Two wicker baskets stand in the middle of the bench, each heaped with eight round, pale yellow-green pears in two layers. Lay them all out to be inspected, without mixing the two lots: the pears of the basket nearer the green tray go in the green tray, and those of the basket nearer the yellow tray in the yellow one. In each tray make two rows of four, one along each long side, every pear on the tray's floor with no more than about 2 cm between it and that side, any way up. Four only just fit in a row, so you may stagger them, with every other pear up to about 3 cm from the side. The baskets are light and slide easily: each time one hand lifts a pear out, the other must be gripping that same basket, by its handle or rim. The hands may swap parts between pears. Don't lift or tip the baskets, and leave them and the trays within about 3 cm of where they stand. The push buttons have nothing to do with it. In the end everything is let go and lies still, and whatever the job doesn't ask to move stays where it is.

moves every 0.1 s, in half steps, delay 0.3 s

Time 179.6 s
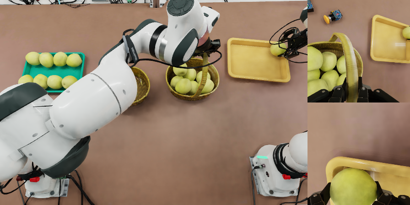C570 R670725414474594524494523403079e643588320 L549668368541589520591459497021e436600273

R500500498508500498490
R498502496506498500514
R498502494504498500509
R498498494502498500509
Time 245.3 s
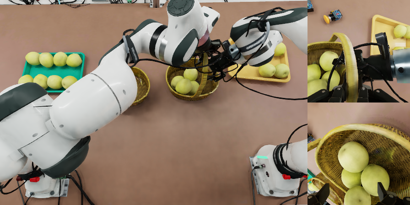C570 R550708367431572493558549435088e622573298 L549668368541589520591459497021e436600273

R504496498
R502496498
R502496496
R500496496
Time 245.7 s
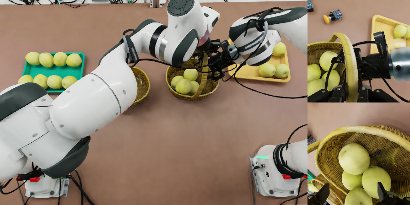C570 R549709368431572493558548434088e621574299 L549668368541589520591459497021e436600273

R500496496
R502496496
R502496496
R502496496
R502496496
R502496496
R502496496
R502496496
R502496496
R502496496
R502496496
R502498496
R502498496
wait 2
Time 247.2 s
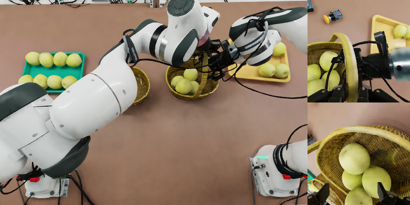C570 R549709368431572493558549434088e621573299 L549668368541589520591459497021e436600273

hold
hold
hold
R498518512
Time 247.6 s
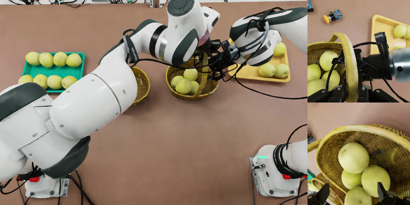C570 R550708368431572493558548434088e621573299 L549668368541589520591459497021e436600273

R496534522
R486556530
R476576536
R464588538
R454594538
R454588534504496500500
R456578532506496500500
R466556528506496500500
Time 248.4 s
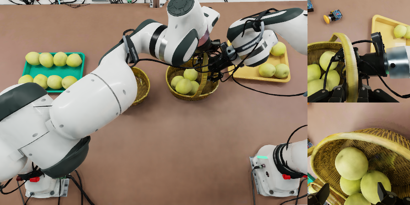C570 R548714369431572493557547432088e620576303 L549668368541589520591459497021e436600273

R476540524506498500500
R484528522506498500500
R488522518506498500500
R488522516506496500500
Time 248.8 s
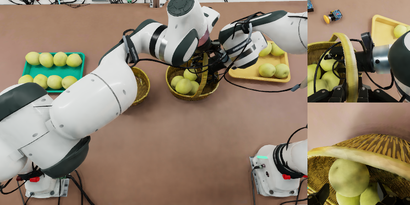C570 R544722371431572492557547432088e618581311 L549668368541589520591459497021e436600273

R490522516506496500500
R490522514
R492520510
R496514506502500500460
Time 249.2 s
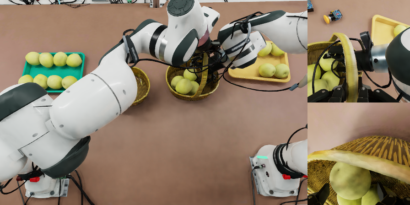C570 R543722372431572493557548433088e617582312 L549668368541589520591459497021e436600273

R500506504500500500460
R502498502500500500460
R504494498500500500460
R504494498500500500460
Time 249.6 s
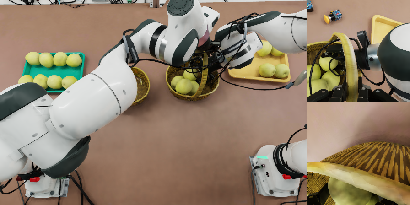C570 R542725373431572493558549435080e617584314 L549668368541589520591459497021e436600273

R504494498500500500460
R504494498500500500460
R504494498
R504494496
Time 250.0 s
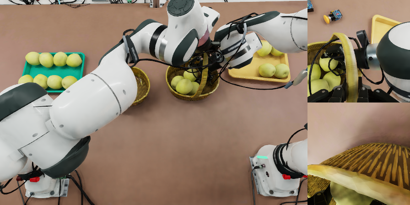C570 R542726374431572493558549435072e616585315 L549668368541589520591459497021e436600273

R504494496
R502496496
R514476494
R526456494
R540432494
R550414490
R560404486
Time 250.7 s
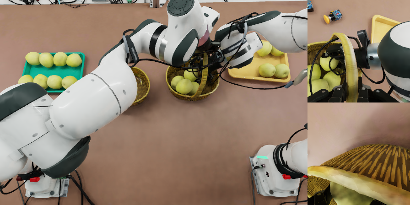C570 R542725374431572494557549434072e617584314 L549668368541589520591459497021e436600273

R566400484494500494490
R580406488492502488490
R590410492490504484490
R596430500490504478490
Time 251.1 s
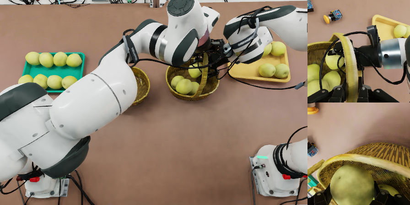C570 R548714376430572495557551436072e620579307 L549668368541589520591459497021e436600273

R598446506488506476490
R592464508488506474490
R590472512488508474490
R590476516488508472490
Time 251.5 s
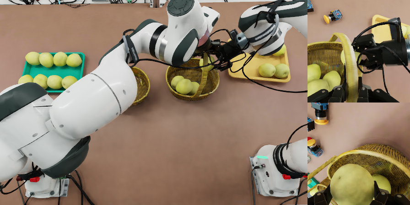C570 R561702378436576495560546434072e624572297 L549668368541589520591459497021e436600273

R590474522488508472490
R566476520490508480490
R566474526490508480490
R572476530490508476490
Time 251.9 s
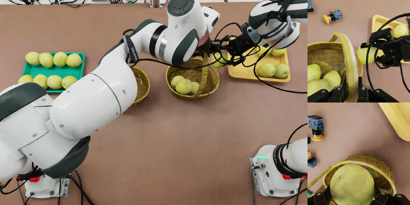C570 R574699381446584494563535431072e627570292 L549668368541589520591459497021e436600273

R582476536490508472490
R564478530492508478490
R566480534492508478490
R572486538492510474490
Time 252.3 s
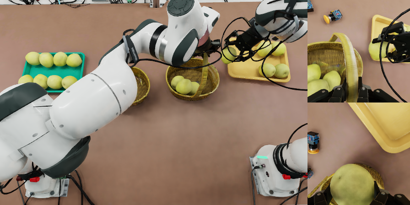C570 R585696385456589493565527429072e628570291 L549668368541589520591459497021e436600273

R584488546490510470490
R566492540492510476490
R564502548492510478490
R568514556492510476490
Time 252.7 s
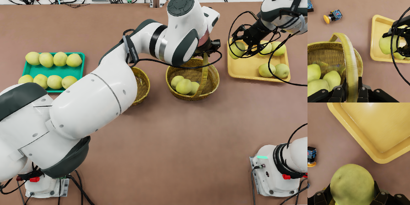C570 R595693390466594494565519426072e629570292 L549668368541589520591459497021e436600273

R578522566490510472490
R562522556490508478490
R562530560490508480490
R568536562492508482490
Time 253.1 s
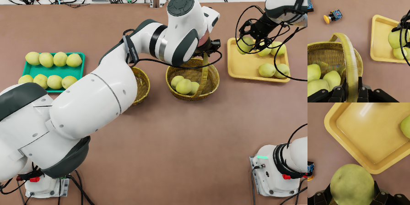C570 R605691395475597494564512424072e630570294 L549668368541589520591459497021e436600273

R578540566492508482490
R564536554492506484490
R564540554492506486490
R566546556494504488490
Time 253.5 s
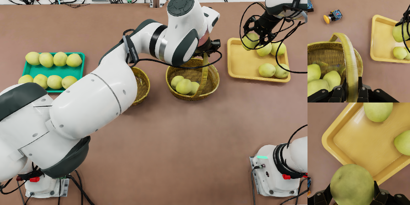C570 R614694402483598493563506422072e631573300 L549668368541589520591459497021e436600273

R568548556494504488490
R570552556494504488490
R568554554494502490490
R552560544494500492490
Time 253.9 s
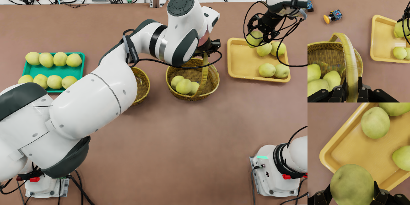C570 R622699409486599493561503421072e632577307 L549668368541589520591459497021e436600273

R538564534496498494490
R528562526496496494490
R520554522498496494490
R516546518498496494490
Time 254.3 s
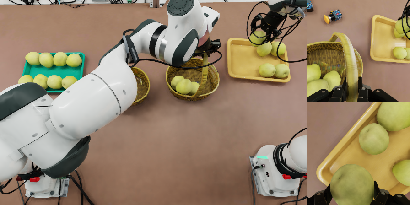C570 R630705414488599492559501419072e633582314 L549668368541589520591459497021e436600273

R514538516498498494490
R514534516500498494490
R514534516500498494490
R514534514500498494490
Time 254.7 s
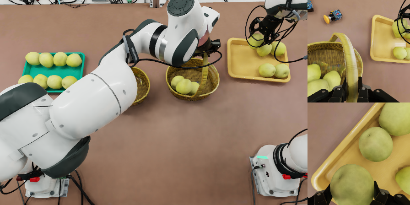C570 R631711415488599491559500420072e634585318 L549668368541589520591459497021e436600273

R512536512498498494490
R512534510498496494490
R512528512498496494490
R512522512
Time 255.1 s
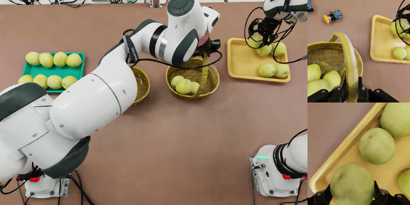C570 R631714416488599491559500419072e634586319 L549668368541589520591459497021e436600273

R510518514
R510514514
R510514512
R510516512
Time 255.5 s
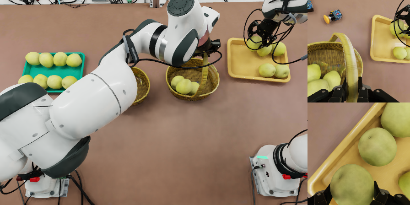C570 R631716416488599491559499419072e634587320 L549668368541589520591459497021e436600273

R510516510
R508512508
R506508506
hold
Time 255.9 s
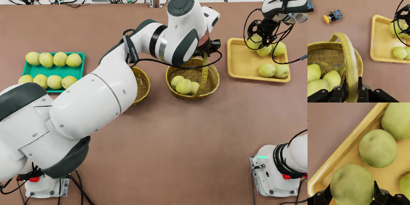C570 R632716416489599491560499420072e634587320 L549668368541589520591459497021e436600273

R500496500
R500494496
R500494494
R500496494
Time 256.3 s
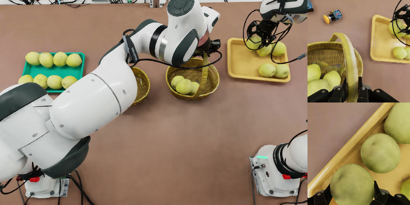C570 R633719418491599490561498421072e633589322 L549668368541589520591459497021e436600273

R500496494
R500496494
R498496494
R500496494
R500496494
R498496494
R500496494
R500496494
R500496496
R500498496
R500498496
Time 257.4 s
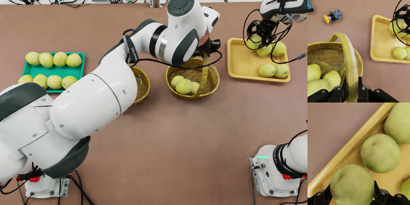C570 R633718418491599490561498421072e633589323 L549668368541589520591459497021e436600273

R500500496
hold
hold
hold
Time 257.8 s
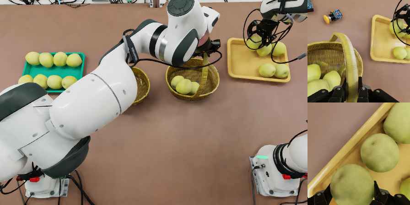C570 R633718418491599490561498421072e633589322 L549668368541589520591459497021e436600273

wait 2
R500518504
R502536504
R502546506
R502554510
R500546514
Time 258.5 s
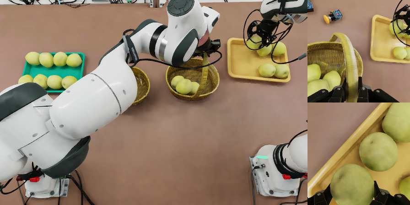C570 R633718417491599490561497420072e633589322 L549668368541589520591459497021e436600273

R500536516
R498524516
R498518518
R498514516
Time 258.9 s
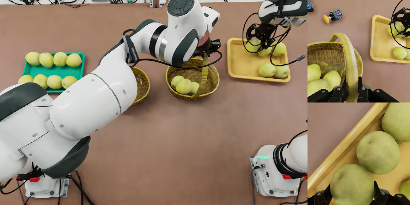C570 R633722416491599489560497420072e633590323 L549668368541589520591459497021e436600273

R498510514
R498508512500498502517
R498504510500498502517
R498500506500500502517
